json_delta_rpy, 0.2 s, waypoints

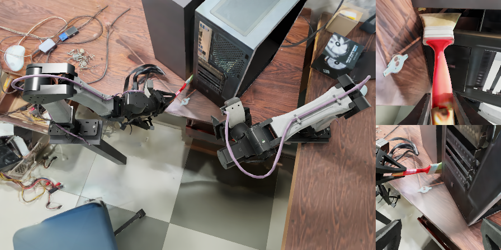R -5 -117 222, 77 39 -51, 45 -89 0, 74. L 111 69 91, 49 -79 -38, 24 -29 93, 19. Camera -287 -6 979, 30 1 -95, 1 -100 -1

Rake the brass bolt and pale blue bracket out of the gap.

{"right": {"position": {"x": 0.1, "y": 0.0, "z": 0.1}, "grip": 0.84}, "left": {"position": {"x": -3.2, "y": 14.7, "z": -1.2}, "rotation": {"roll": 0.3, "pitch": -1.0, "yaw": 2.0}, "grip": 0.00}}
